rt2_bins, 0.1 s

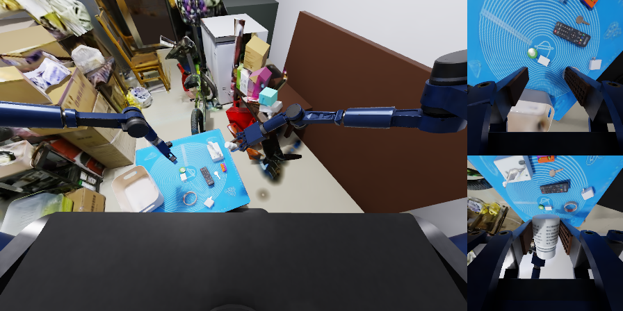R 478 3 327, -3 74 -68, -96 -20 -18, 35. L 448 338 244, 3 -9 -100, -61 -79 5, 54. Base. Camera 22 1 947, 54 0 -84, 0 -100 1

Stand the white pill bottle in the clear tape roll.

0 128 128 128 128 128 128 154 128 128 128 128 128 128 67 129 124 126
